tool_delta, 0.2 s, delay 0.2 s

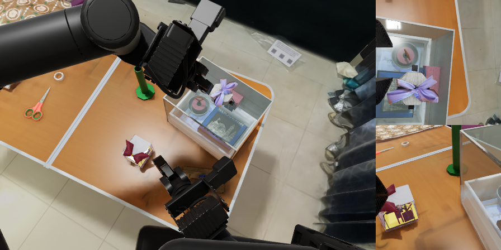R -78 667 162, -45 64 62, 37 77 -52, 0. L 25 536 331, 23 91 35, 84 0 -55, 40. Camera 813, 0 93 38, 100 0 0

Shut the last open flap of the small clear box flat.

R500500500500500500541 L500500499500500500501
